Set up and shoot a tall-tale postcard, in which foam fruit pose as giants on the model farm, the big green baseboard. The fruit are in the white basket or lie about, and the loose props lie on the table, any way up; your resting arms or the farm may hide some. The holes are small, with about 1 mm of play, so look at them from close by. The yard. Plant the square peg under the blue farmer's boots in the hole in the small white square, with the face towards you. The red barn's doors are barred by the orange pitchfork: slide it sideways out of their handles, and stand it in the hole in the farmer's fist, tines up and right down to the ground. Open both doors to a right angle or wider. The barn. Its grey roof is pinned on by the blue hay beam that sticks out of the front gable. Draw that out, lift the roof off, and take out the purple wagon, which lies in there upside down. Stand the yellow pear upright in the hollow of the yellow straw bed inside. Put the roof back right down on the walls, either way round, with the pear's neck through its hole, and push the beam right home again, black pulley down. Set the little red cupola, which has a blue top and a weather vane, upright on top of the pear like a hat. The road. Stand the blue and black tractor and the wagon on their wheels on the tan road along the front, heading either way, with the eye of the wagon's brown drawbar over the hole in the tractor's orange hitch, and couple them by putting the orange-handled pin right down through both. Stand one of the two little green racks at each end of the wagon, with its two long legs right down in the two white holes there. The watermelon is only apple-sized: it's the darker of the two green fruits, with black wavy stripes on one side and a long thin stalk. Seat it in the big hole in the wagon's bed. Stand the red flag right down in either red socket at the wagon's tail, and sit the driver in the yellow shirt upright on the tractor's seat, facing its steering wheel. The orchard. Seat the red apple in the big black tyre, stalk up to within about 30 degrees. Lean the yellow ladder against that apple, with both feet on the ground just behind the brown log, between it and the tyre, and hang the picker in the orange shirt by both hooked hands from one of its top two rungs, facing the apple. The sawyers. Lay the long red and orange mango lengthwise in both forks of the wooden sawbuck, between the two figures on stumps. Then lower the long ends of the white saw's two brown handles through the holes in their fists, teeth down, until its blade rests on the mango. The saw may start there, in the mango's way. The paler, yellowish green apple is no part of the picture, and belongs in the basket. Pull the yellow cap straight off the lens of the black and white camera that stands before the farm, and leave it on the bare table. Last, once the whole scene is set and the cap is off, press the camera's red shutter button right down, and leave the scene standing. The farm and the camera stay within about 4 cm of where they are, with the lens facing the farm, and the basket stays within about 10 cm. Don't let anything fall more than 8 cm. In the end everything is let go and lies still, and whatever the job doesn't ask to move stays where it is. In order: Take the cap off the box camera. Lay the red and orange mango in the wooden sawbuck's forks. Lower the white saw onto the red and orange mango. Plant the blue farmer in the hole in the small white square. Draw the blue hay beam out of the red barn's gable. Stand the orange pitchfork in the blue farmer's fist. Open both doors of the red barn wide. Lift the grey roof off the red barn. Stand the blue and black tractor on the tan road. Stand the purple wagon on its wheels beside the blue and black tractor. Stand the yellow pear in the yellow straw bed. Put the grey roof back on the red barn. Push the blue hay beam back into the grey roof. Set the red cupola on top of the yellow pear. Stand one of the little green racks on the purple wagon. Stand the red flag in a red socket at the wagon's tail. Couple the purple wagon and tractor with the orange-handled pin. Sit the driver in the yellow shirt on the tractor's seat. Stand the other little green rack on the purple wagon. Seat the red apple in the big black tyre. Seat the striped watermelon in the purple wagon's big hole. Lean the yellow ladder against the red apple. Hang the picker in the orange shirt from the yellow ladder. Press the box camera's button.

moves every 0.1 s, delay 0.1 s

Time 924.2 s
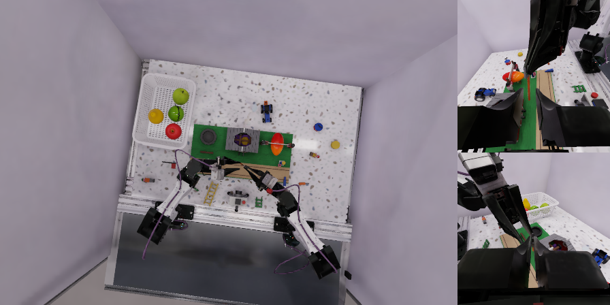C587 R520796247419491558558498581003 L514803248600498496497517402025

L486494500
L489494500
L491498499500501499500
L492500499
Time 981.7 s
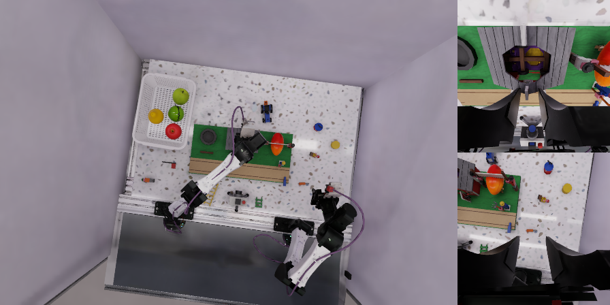C587 R600799224497567574600501503049 L518831268500595533600503491035

L500494500
L501496498
L501498498
L501500498
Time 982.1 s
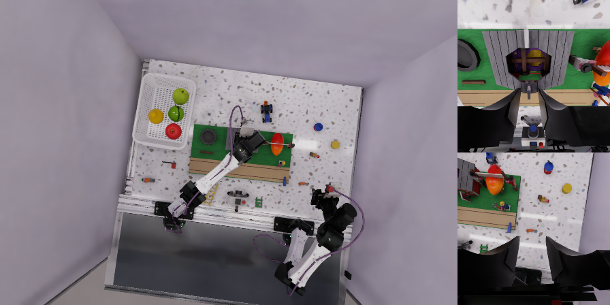C587 R600799224497567574600501503049 L518830269502594534600502490035

L501501498
hold
L500501499500500500465
L500501499500500500465
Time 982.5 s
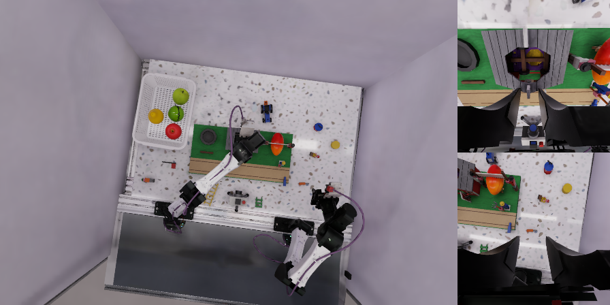C587 R600799224497567574600501503049 L518829268502594533599501490029

L500501499500500500478
hold
hold
hold
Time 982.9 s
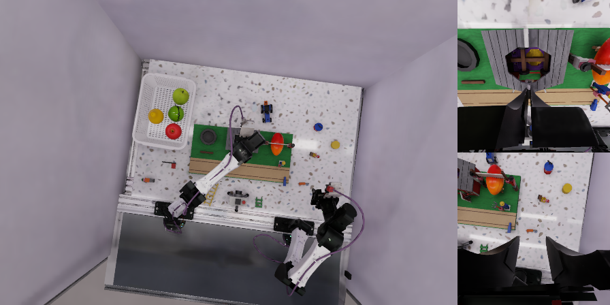C587 R600799224497567574600501503049 L518829268502594533599501490005

L500490500
L499480501
L499470501
L500465500
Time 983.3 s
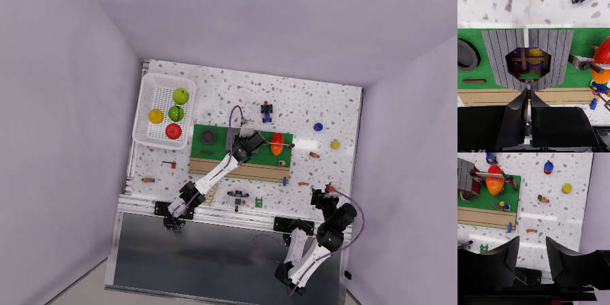C587 R600799224497567574600501503049 L518827268503594534599501490005

L499474499
L497486499498500504496
L495500498496500506496
L495507497495500507496
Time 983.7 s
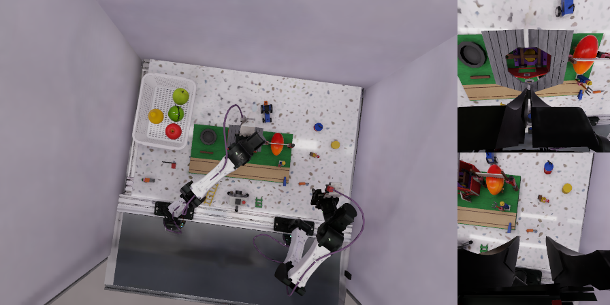C587 R600799224497567574600501503049 L519814269507593537599496490005

L496509498496500506496
L498508499497500504496
L499508501498500503496
L500508502499500503496
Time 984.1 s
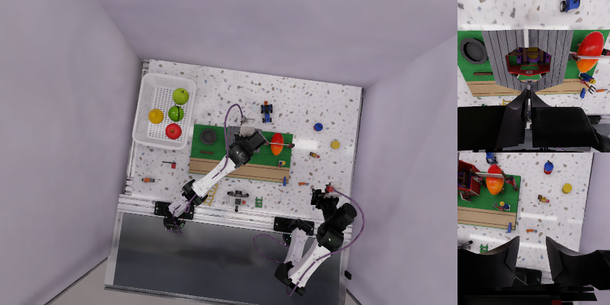C587 R600799224497567574600501503049 L518814268504594535599499490005

L501508502
L501508502
L500507502
L500506502
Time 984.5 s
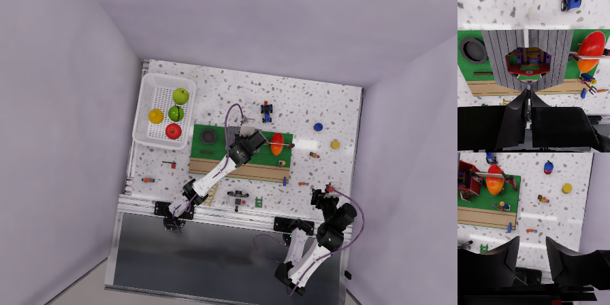C587 R600799224497567574600501503049 L518815268503594534599500490005

L499502502
L499499502
L499498502
hold
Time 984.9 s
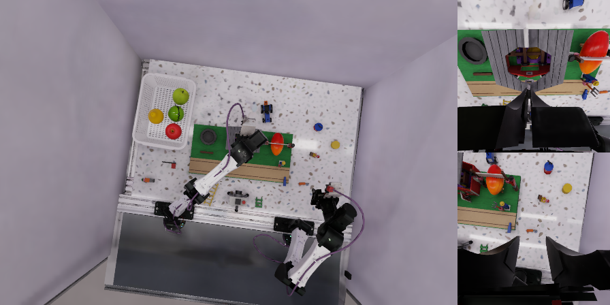C587 R600799224497567574600501503049 L518816268502594533599501490005

hold
hold
hold
hold
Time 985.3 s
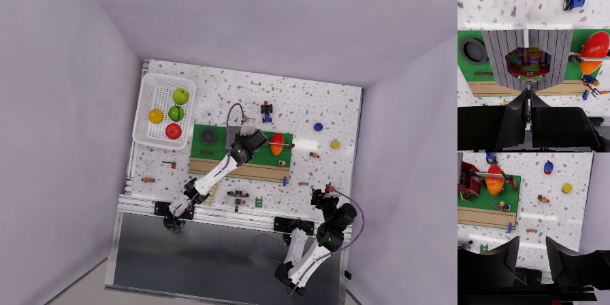C587 R600799224497567574600501503049 L518816269502594533599502490005

hold
L493490494
L486481488
L472467473
L459453458
L450450443500500498496
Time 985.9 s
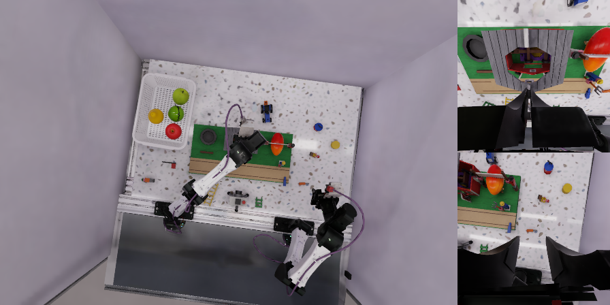C587 R600799224497567574600501503049 L514814265500595532599503490005

L449454435501499497496
L448474430
L450491430
L449508434
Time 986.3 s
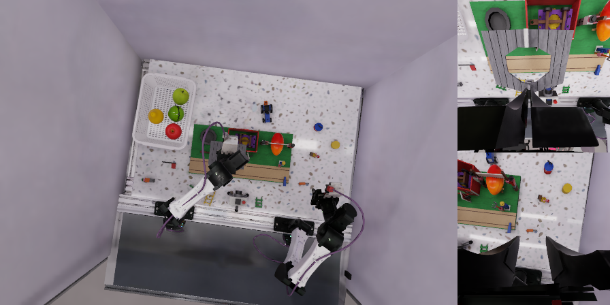C587 R600799224497567574600501503049 L497800246502594534599502488005

L449515441499497499496
L451528450500497498496
L453538458501497497496
L473553490501497497496
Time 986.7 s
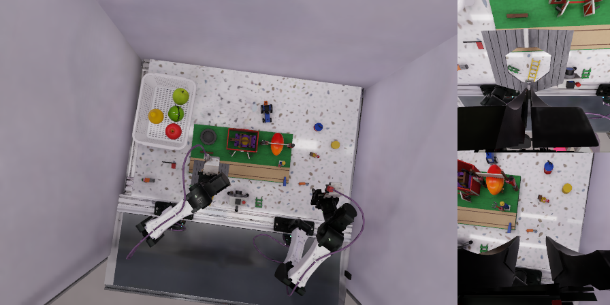C587 R600799224497567574600501503049 L478804226501595532599503487005

L492561519501497497496
L509558541501498497496
L514555549501499496496
L515544539502503495496
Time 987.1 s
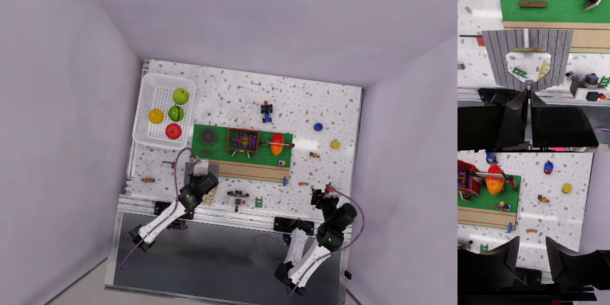C587 R600799224497567574600501503049 L470820228497595532600505493005

L513534530503504493496
L511526518503504494496
L510527509501503495496
L508525503499502497496
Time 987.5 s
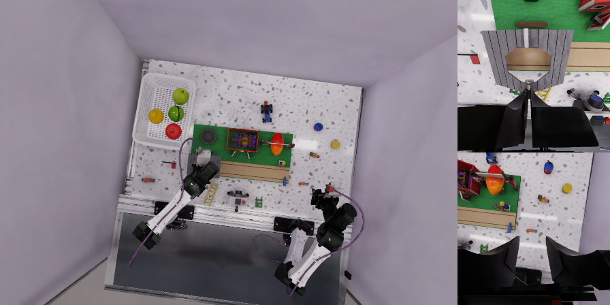C587 R600799224497567574600501503049 L472830237499594534600504492005

L506522500498502497496
L506515500498501497496
L505512499498501497496
L504510498498501497496
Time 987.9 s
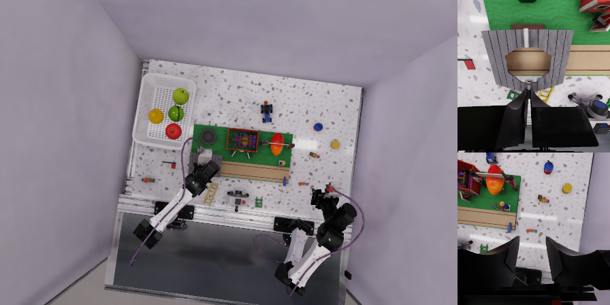C587 R600799224497567574600501503049 L473834238501594535600503491005

L503510496498501498496
L502510496497501498496
L502509495497500498496
L502507496497500498496
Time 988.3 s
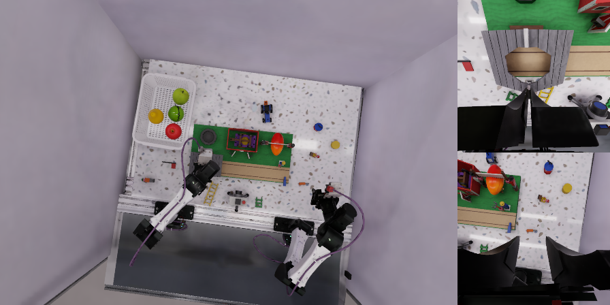C587 R600799224497567574600501503049 L473835238502594535599502490005

L502504498
L501502499
hold
hold
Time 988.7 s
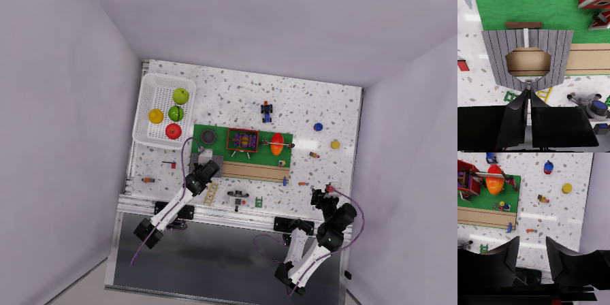C587 R600799224497567574600501503049 L474836237503594533599500490005

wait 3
L500505500501500501496
L500509500
L500511500502500501496
L501509501
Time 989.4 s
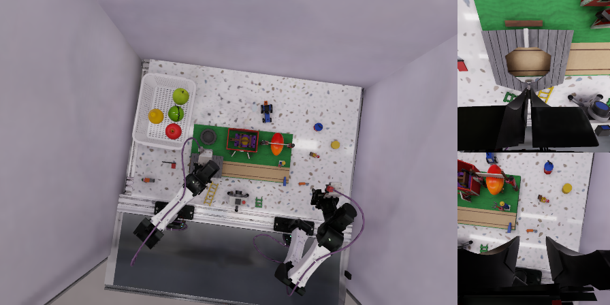C587 R600799224497567574600501503049 L473838237503595532599500490005

L502506503503499501496
L503504504503499500496
L502505503503500501496
L501505502
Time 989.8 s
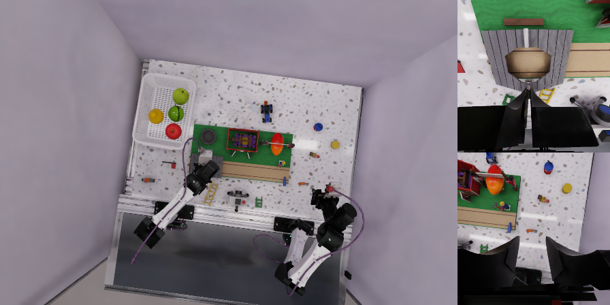C587 R600799224497567574600501503049 L473840237503595532599500490005

L501504502
L501502502
L501501501
hold
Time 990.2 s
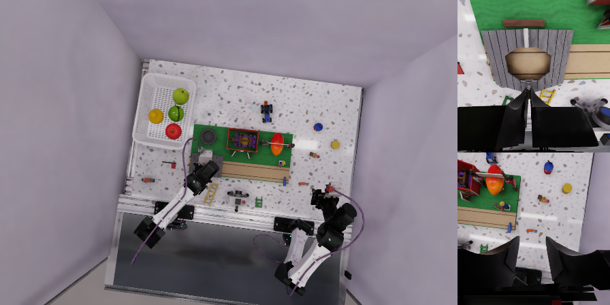C587 R600799224497567574600501503049 L473841237503594533600500490005

L501501500501500501523
L501501500501500501523
L501501501501500501521
hold
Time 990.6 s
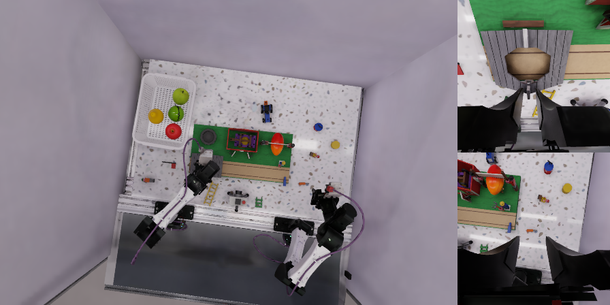C587 R600799224497567574600501503049 L473841237503594534599501490026

hold
hold
hold
L502490500501499499500
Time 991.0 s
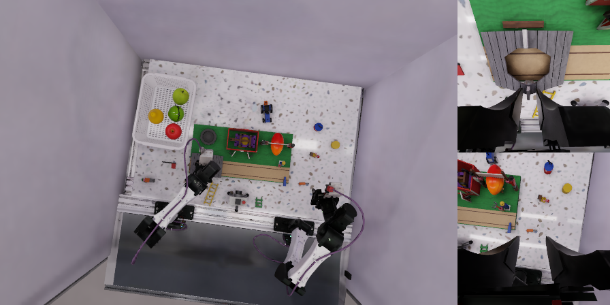C587 R600799224497567574600501503049 L473841238502594534599502490027

L503481500502500498500
L502473497501500499500
L500466495
L500464495
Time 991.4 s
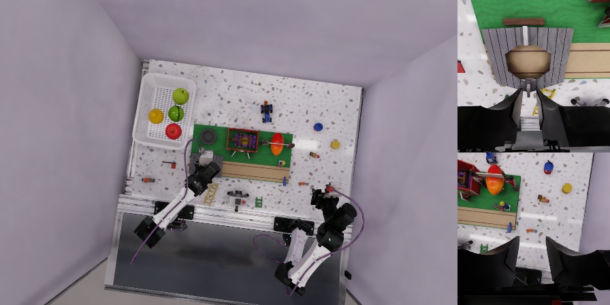C587 R600799224497567574600501503049 L473840237502594534599502490027

L497468493500499499500
L496475492
L497479494
L499483496
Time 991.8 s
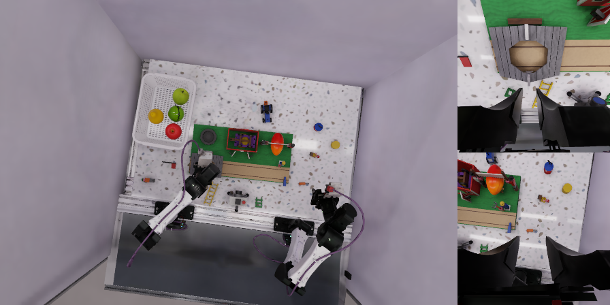C587 R600799224497567574600501503049 L473833235502594534600502490027

L500485498
L501486500
L502486501
L502486502
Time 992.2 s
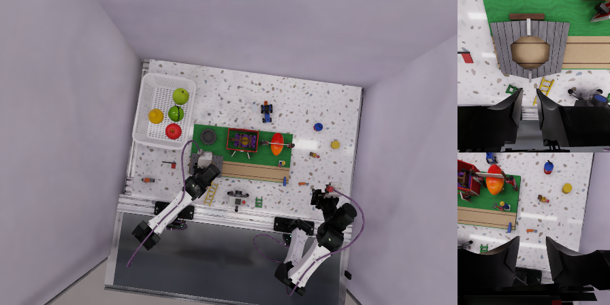C587 R600799224497567574600501503049 L473832234500595533600503491027

L502488502502501498500
L501493501
hold
hold
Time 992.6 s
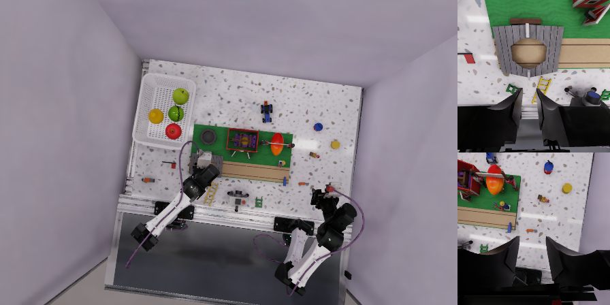C587 R600799224497567574600501503049 L473829235503594535600501491027

hold
hold
hold
R503496513498500501506 L491494507500501497500
R506492527497500501506 L482487513501502494500
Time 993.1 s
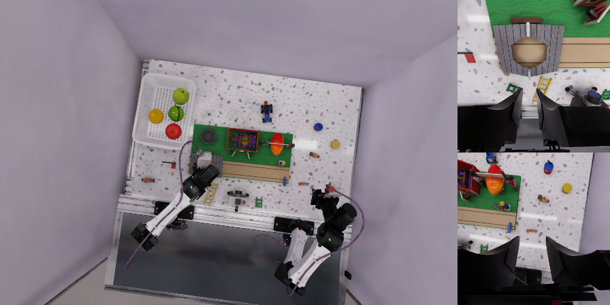C587 R600799224497567574600501503049 L473829234502594534600501490027

R507488552496499501515 L464474520504503489500
R508490571494500501511 L452462525509506485500
R505495584495501500517 L444454521515510486500
R501496588498503498510 L443452516520514488500
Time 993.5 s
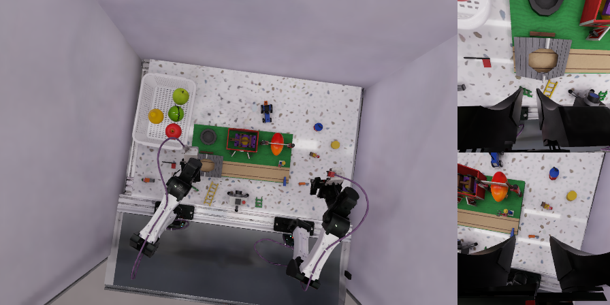C587 R600798238490572568600506508065 L460822241509591540600492496027

R493501586500504497510 L449456508523517494500
R487503585502505497500 L455459503525519499500
R480510583502505497500 L468465499523519503500
R475516581502505497500 L477469499521518505500
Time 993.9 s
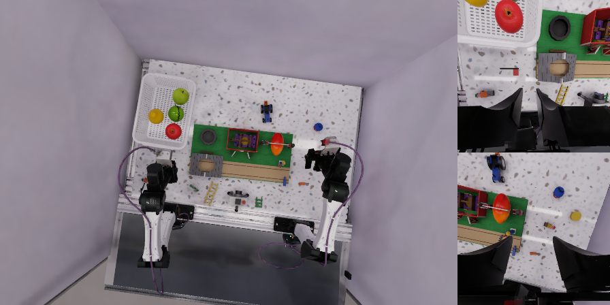C587 R595801263489577563599506510076 L439808244514579560599489492027

R469521577502505497500 L486476500517516505500
R464523574503505497500 L491480501515513505500
R460526569504505497500 L496487502511511503500
R456529565504505497500 L499488502509509502500
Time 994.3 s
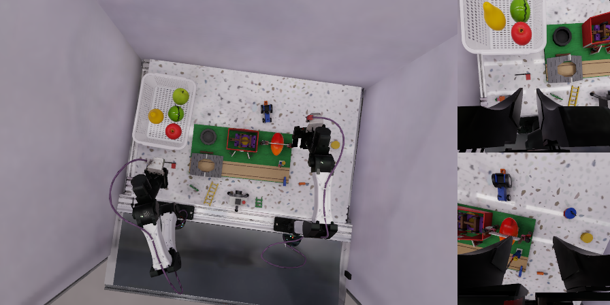C587 R583810285489579560599506511076 L432801243514569571598498483027

R453532559504505497500 L502491502507508501500
R450534556505505498500 L504493503505506500500
R450535548505505498500 L505494503504505499500
R451535543506505498500 L505495504504504499500
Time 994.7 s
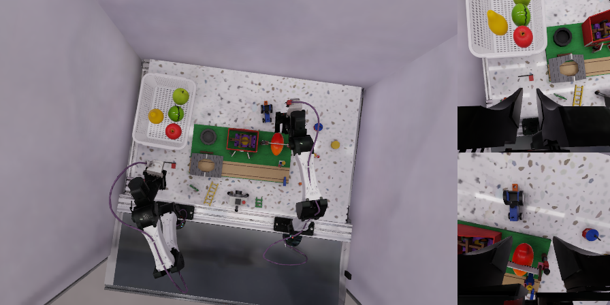C587 R566823300490580559599504511076 L431799242515567573598501479027

R461529536506505498500 L504495504504504498500
R469524531506505498500 L504495504504504498500
R484517526506505498500 L503496504504503498500
R494513524506505499500 L502496504503502499500
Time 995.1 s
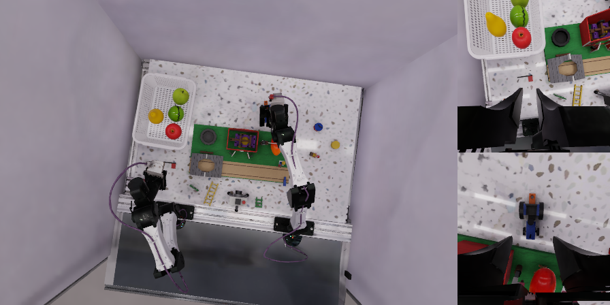C587 R552836308491581558599503511076 L432799242517566573597500477027

R500508520506504499500 L501497503
R501506518506503499500 L500498503
R501502515505503498500 L499499503
R502499513505503498500 L499500502
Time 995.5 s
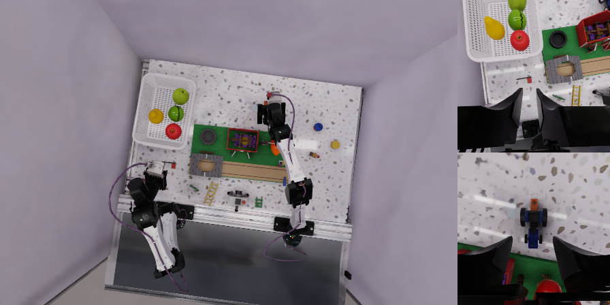C587 R551840311491580559599503510076 L433798243519564574597500475027

R502498511504503498500
R502498509504503499500
R502498509504503499500
R502499508504503499500 L499502499
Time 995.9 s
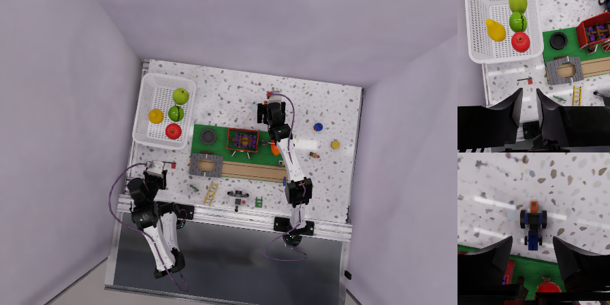C587 R551839312492579560599503510076 L432798243519563575597501475027

R502499507503502499500 L499502499
R501500505 L499502499
R500501503 L500502499
R500501501 L500502499
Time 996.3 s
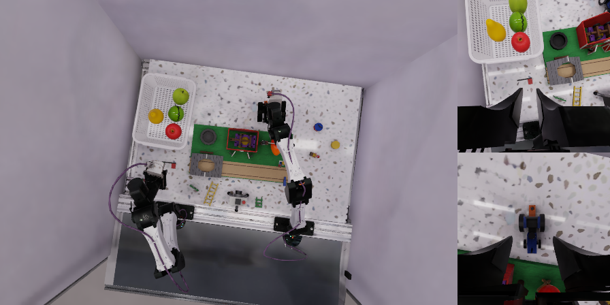C587 R551839314494578563600502508076 L432798243519563575597501475027

hold
R499498500 L499502499
L499502499
L499502499
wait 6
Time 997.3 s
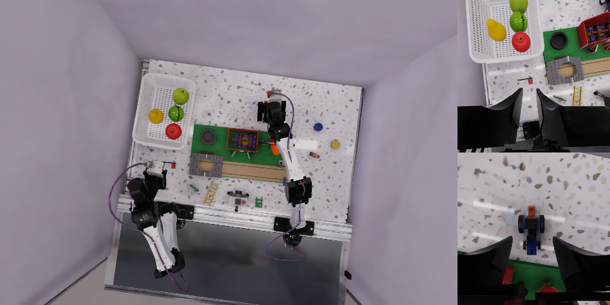C587 R552839314494577563600502507076 L432798243518564575597501476027

hold
R498508502499500499500
R497516504498499499500
R497517504
R498523504497499498500
R498523504497500499500
R498519506
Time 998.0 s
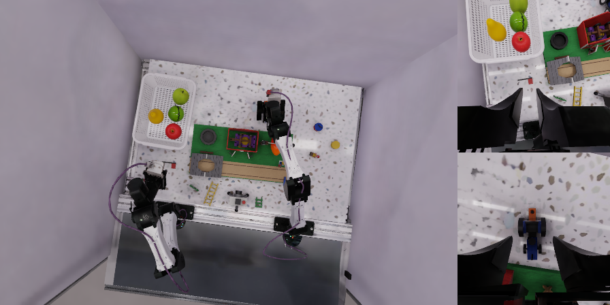C587 R551843316494578562600502507076 L432798243518564575597501476027

R498516506
R499514505
R499513505
R499511504
